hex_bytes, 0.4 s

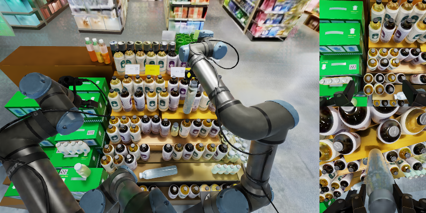R 231 635 715, -4 99 -17, 97 -1 -25, 52. L -348 554 449, 1 88 47, 100 -3 3, 88. Camera 1259, 1 77 64, 100 -2 0

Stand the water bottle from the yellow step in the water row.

73686378F80180080BDDC800800800800800800000
